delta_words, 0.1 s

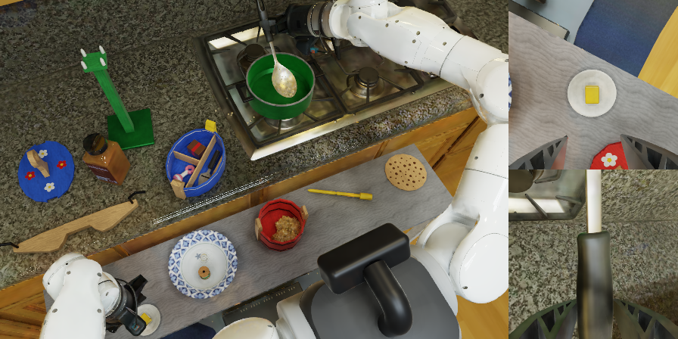R 31 705 795, -71 48 51, -67 -26 -69, 23. L -282 937 116, -1 100 -1, -63 -1 -78, 40. Camera 977, 0 89 46, 100 0 0

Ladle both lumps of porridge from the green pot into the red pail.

R right 4 down 17 away 33 tipnear 1 cw 4 tipright 1 close 12 L right 0 open 1
